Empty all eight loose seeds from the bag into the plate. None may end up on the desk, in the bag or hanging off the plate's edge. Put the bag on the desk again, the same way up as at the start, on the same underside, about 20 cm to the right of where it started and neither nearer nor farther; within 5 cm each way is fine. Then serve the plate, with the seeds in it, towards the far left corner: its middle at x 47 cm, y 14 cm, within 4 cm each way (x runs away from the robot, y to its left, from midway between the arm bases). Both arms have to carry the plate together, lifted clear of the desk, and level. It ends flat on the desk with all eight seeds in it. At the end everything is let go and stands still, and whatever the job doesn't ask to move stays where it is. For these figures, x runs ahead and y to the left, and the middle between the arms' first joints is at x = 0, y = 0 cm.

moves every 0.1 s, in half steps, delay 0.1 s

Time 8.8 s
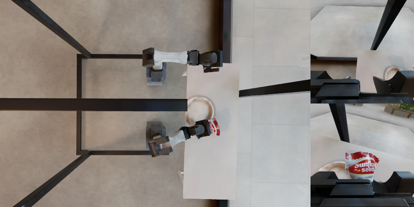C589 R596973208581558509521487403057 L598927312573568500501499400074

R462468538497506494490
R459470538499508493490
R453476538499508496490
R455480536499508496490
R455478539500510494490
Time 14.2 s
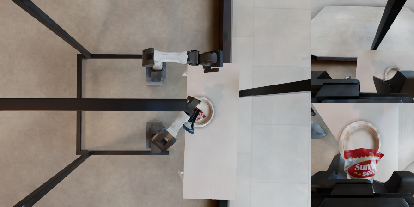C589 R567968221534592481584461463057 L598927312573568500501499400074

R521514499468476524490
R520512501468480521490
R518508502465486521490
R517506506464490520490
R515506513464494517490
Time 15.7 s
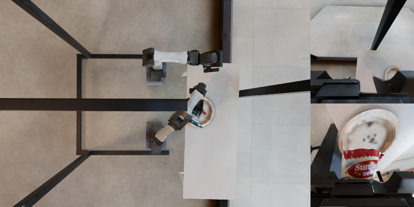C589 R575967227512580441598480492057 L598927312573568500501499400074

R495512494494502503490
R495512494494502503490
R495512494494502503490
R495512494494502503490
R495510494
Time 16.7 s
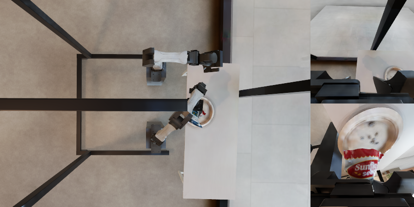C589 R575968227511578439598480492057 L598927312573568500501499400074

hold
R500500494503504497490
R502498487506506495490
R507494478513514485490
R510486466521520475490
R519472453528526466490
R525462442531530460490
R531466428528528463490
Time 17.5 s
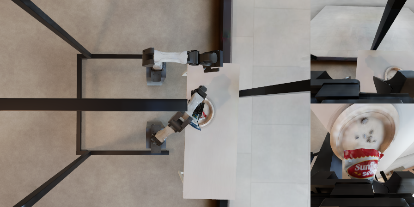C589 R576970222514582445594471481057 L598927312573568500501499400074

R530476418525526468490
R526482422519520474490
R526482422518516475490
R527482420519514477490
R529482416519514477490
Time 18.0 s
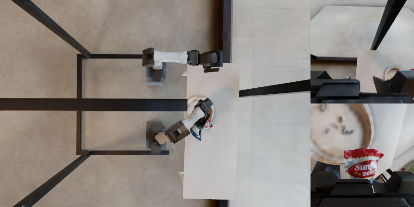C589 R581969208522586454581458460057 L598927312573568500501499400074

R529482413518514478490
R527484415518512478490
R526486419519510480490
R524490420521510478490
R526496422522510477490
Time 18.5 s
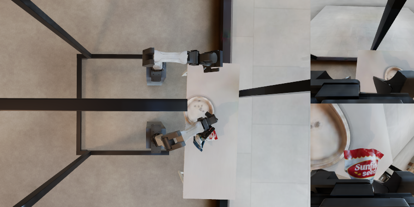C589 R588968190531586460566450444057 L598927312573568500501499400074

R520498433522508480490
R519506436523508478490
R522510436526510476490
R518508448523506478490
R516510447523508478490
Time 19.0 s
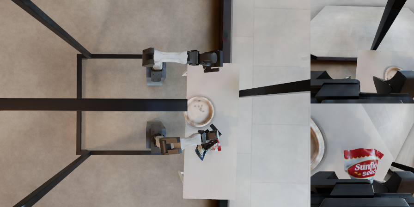C589 R593972174540585466549449430057 L598927312573568500501499400074

R525512444524508473490
R523508454524506475490
R519510450522508477490
R522516447525510474490
R522516456522506477490
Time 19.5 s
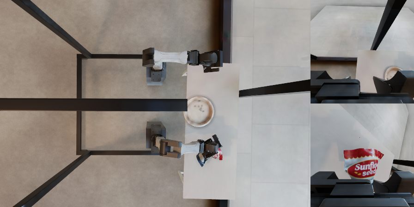C589 R598975161550581470532451419057 L598927312573568500501499400074

R517526451523508478490
R516534453525508480490
R514532460523506481490
R511532468520506484490
R511530479520504484490
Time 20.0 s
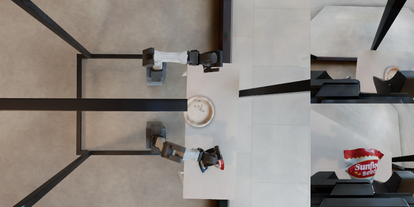C589 R602979148559576472516455412057 L598927312573568500501499400074

R509530483519502485490
R505522490516500491490
R501520499512498495490
R504518504507498493490
R504516502505498493490
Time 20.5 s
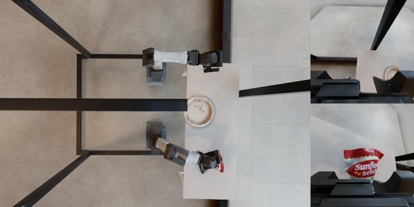C589 R604985145562575475510461409057 L598927312573568500501499400074

R499520501506498495490
R497518503506498497490
R497518503506498497490
R499516501504498496490
R499510501504498496490
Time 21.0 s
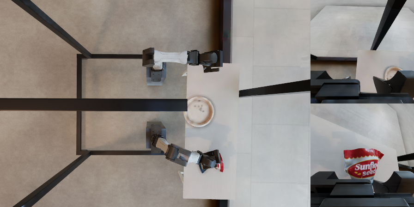C589 R604988145562574475510461408057 L598927312573568500501499400074

R499506501504498496490
R499502501504498496490
R500500500504496496490
R499500501504496496490
R499500501504496496490
hold
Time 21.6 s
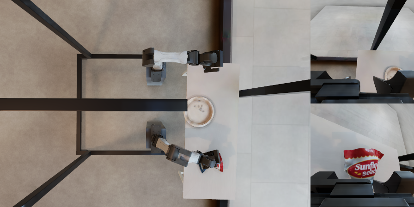C589 R604989145563574476510462408057 L598927312573568500501499400074

hold
hold
hold
hold
hold
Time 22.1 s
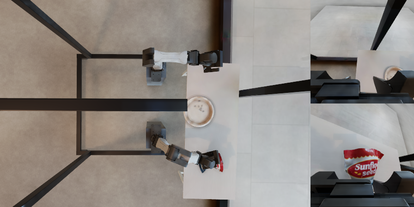C589 R604989145564574478510463407057 L598927312573568500501499400074

R499498501500500500518 L499506496499500501500
R499496501500500500518 L498512489497500503500
R499492501500500500517 L495528477494502508495
R503486497 L491546464490502512495
R501476499 L489568450485504519495
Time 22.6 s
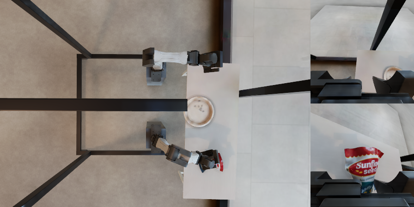C589 R603990145563575479511464407074 L598927311573568498500497400069

R500470497 L484590441483504526500
R490454495496502496500 L481600436482504530493
R480446496496504496500 L480602434482504530500
R464436490496508496500 L478598435480504529493
R453430484496512496500 L477596437480502529500
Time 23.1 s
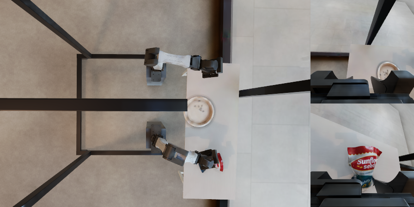C589 R600985147562575479511465407074 L596939300565575490498488401059

R464446482496510496500 L478574455485502522500
R468452497503510497500 L479574454485502522500
R460460515510510505500 L478578450484502523500
R469464545520510506489 L474588442485504528493
R490466563525510504489 L470594444485504531493
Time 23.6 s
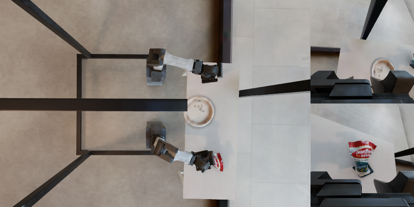C589 R589977148558578479508468406069 L595949290557580481497479402054

R507474564527508502500 L473578454486504526500
R526468572528506501494 L473572457486502524500
R535458574528508498491 L472572455486502524495
R538458574527508497500 L471572456488504525495
R532466579528508498494 L468574459488504525495
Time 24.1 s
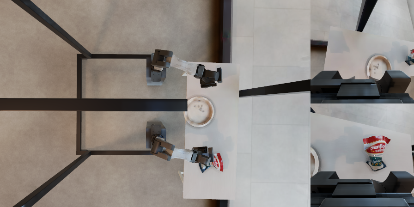C589 R584976163549587493508487401055 L594960281548583473498470405045

R528472583531508501493 L468574459488504525500
R526476585531508501500 L468572459488504525500
R526482587531508504496 L468572462489502524500
R522492589532508505494 L467568465492502521500
R518498593532508508500 L467568468492502521500
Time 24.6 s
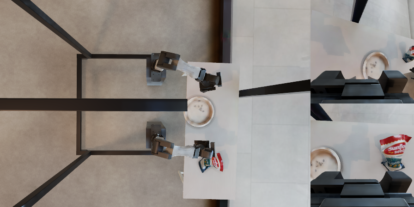C589 R585975179544589509507507400043 L593969273541585465498463407040

R517498569524508505500 L470556479495502518500
R517500569525508507495 L469556485497500517500
R516506570525508509495 L472556485499500514500
R515510576525506509500 L472558485499502514500
R519504562521506505500 L469556490501502516500
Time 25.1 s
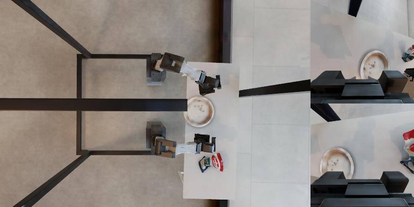C589 R584978194538590523504523403038 L592975268538585462499459409040

R521508546520506504500 L470552495501500513500
R521514535515506505500 L473548495502500511500
R517522530514504506500 L472546496502500511500
R515520527513504505500 L472546499502500511500
R515514525511502503500 L472544502502500511500
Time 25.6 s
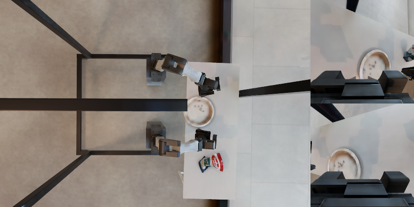C589 R586981201536588532502534406039 L592979266536585461499459409040

R511512520508502506500 L473540503502500511500
R508516517508502506500 L474538502504500510500
R512516513507502505500 L474538502504500510500
R514516512506502503500 L473540500504500510500
R511516509 L473540503505500512500
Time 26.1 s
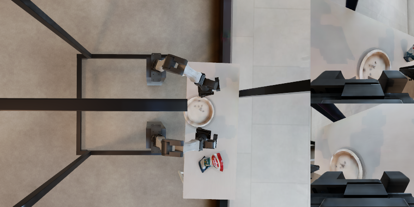C589 R586984204534587537501539408039 L592981265537584461499458409040

R512510508 L473538506505500512500
R510506505 L474534507505500512500
R510504505 L476532509504500510500
R510504505 L476532509504500510500
R510504505 L476532509504500510500
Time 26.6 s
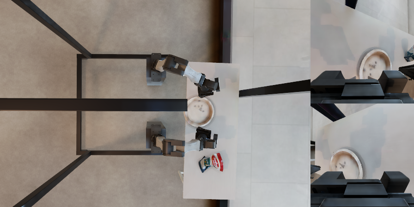C589 R587985204534586538500540408039 L591982265536585461499458409040

R510502505 L479526506502500509500
R511498503 L489514502
R511496500 L497504500
R513494499
R510496499
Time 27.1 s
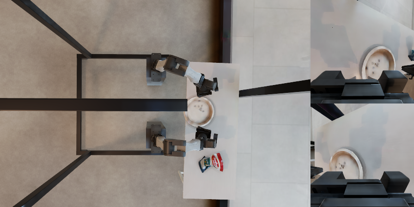C589 R587986205533587538499540409039 L588986266532587462501460409040

R506498497
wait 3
R499504501 L500502494
R500508506 L500506492
R497516511 L502512485
R494522514 L504516480
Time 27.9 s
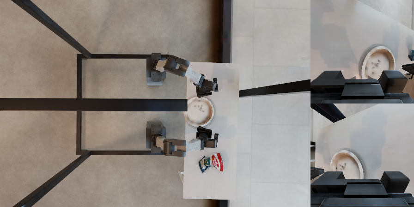C589 R589985206535586538500540408039 L588987265532587462501459409040

R488528514 L503520483
R481532512498502507500 L505520487
R476530506500502508500 L507512493
R472532505500502508500 L504512496
R470532503500502508500 L504512496
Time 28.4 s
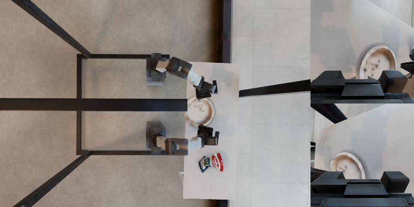C589 R591988208537585538502540408039 L588991261531586461501458409040

R470532503498502510500 L504516496
R470528503498502510500 L503514500
R473528503500502508500 L501514501
R473528503500502508500 L503512500
R469526502500502508500 L503510500
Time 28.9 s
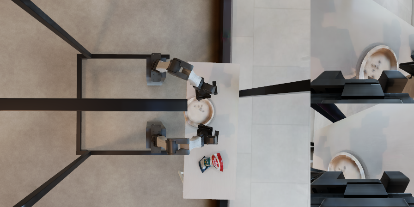C589 R591991209537585538501540408039 L588993260532586461501458409040

R467522500498502510500 L501506501
R472518499500500508500 L503502503
R473516498498500507500 L504500504
R473516498498500507500 L504500504
R475514499498500507500 L504502504
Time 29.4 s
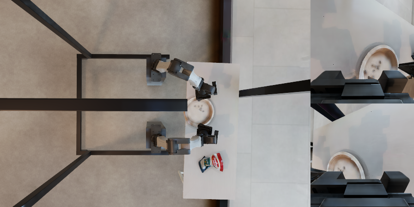C589 R590992210536585538501540408039 L588994260532586461501458409040

R479510498500500506500 L504500504
R489506500
R492504500
hold
hold
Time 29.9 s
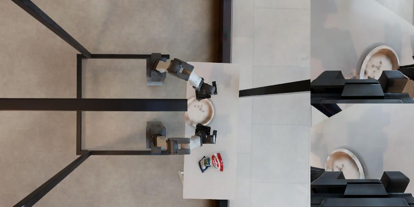C589 R588994210534586537500540408039 L589994260532587462501459409040

hold
hold
R503498500500500500461 L501500499503500500460
R503498500500500500461 L501500499503500500460
R503498500500500500476 L501498499500500500474
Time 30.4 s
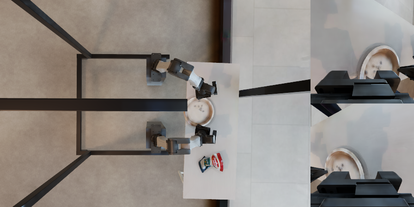C589 R587994210534586538500540408018 L589994260532587462502460409019

R501498499500500500489 L501498499500502500488
R503500497499500499489 L501498499500502500488
R503500497499500499489 L501498499501502499489
R503496497 L501496499
R503494497 L501494499
R503486497 L501486499
R503478497 L503478497
R506466497 L503466497
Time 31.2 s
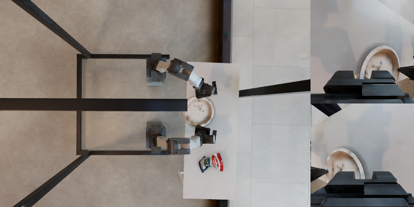C589 R586994210532586538499541409011 L588994260531588463503460408012

R513452499 L511452498499502493490
R528440504499500490490 L524440502498500489490
R545432510498500486490 L536430510498500486490
R560436529498500483490 L551434526498500486490
R569442545498500483490 L562442541498500486490
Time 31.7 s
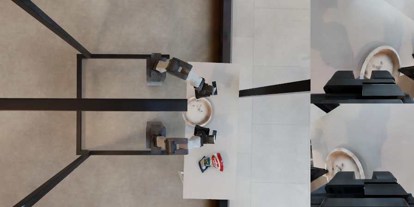C589 R584989211528588538496540409011 L586990261526589464504461408011

R577452560499500484490 L570454555496502484490
R578466567500502489490 L573462564496504487490
R560480556503502494490 L556472552498504489490
R556490555 L555484550498506491490
R556494557 L557492553497506494490
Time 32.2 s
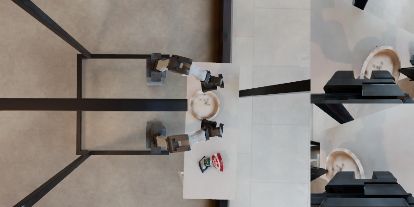C589 R596983222533586538501540408011 L597984272531588464504461408011

R554494556 L555492550497506494490
R557492559 L557490553496506493490
R560492562 L560490556496506493490
R556494557 L556490549496506493490
R556494560 L557492553496506493490
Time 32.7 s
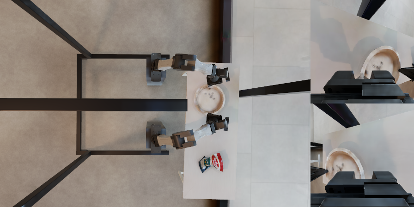C589 R606984233532587538501540408011 L607984284530588464504461408011

R558494563 L559492555496506493490
R556494557 L555492550496506493490
R556494560 L556490555496506493490
R558496563 L559490557496506493490
R556496557 L555492550495506491490
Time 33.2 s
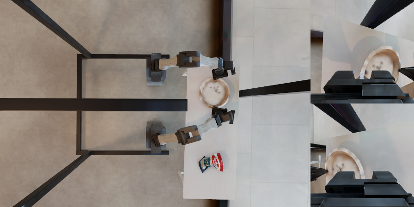C589 R615984245532587538500540408011 L616985295530589464504461408011

R554502559 L555498553495506491490
R550506557 L550500549496506493490
R543506547 L545500540496506493490
R537512540 L536506533496506493490
R531516534 L532510525496506493490
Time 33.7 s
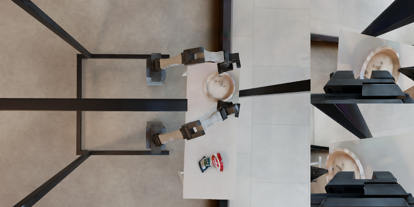C589 R624985255532587538500540408011 L624986306530588464504461408011

R530518529 L529512522495504494490
R522520523 L521516516496504496490
R516520518 L517514509496504496490
R515518513 L514512506496504496490
R517512512 L515506505496504493490
